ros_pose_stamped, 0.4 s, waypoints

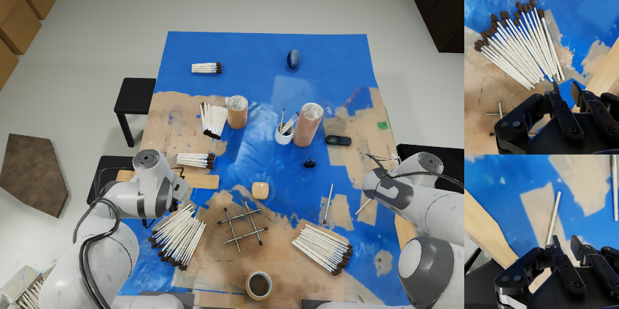R 452 -492 124, 9 -3 -100, 59 81 3, 24. L 372 288 178, 2 -1 -100, 93 38 1, 25. Camera 43 51 1140, 49 3 -87, 5 -100 0
right_pose: {position: {x: 0.4517, y: -0.4921, z: 0.1235}, orientation: {x: 0.310, y: 0.950, z: 0.001, w: 0.045}}
right_gripper: {position: 0.0235}
left_pose: {position: {x: 0.3717, y: 0.2880, z: 0.1782}, orientation: {x: 0.557, y: 0.830, z: -0.001, w: 0.010}}
left_gripper: {position: 0.0246}

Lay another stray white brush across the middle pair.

right_pose: {position: {x: 0.4717, y: -0.5117, z: 0.0773}, orientation: {x: 0.364, y: 0.931, z: -0.010, w: 0.025}}
left_pose: {position: {x: 0.3556, y: 0.3395, z: 0.1985}, orientation: {x: 0.568, y: 0.823, z: 0.000, w: 0.004}}
left_gripper: {position: 0.0244}
